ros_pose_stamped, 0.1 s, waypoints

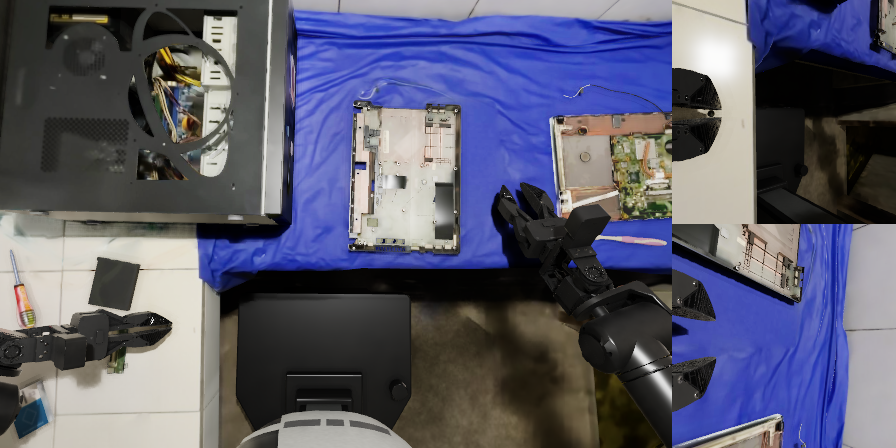R 445 -395 57, 78 11 -61, 14 -99 0, 36. L 154 328 30, -1 -71 -71, -100 1 0, 6. Camera 301 -1 843, 8 -3 -100, 1 -100 3
right_pose: {position: {x: 0.4452, y: -0.3946, z: 0.0572}, orientation: {x: -0.895, y: -0.063, z: -0.440, w: 0.032}}
right_gripper: {position: 0.0360}
left_pose: {position: {x: 0.1537, y: 0.3276, z: 0.0295}, orientation: {x: 0.650, y: -0.657, z: 0.270, w: 0.271}}
left_gripper: {position: 0.0059}

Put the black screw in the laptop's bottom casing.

right_pose: {position: {x: 0.4453, y: -0.3949, z: 0.0574}, orientation: {x: -0.896, y: -0.063, z: -0.439, w: 0.031}}
right_gripper: {position: 0.0369}
left_pose: {position: {x: 0.1546, y: 0.3274, z: 0.0576}, orientation: {x: 0.650, y: -0.655, z: 0.273, w: 0.272}}
left_gripper: {position: 0.0000}
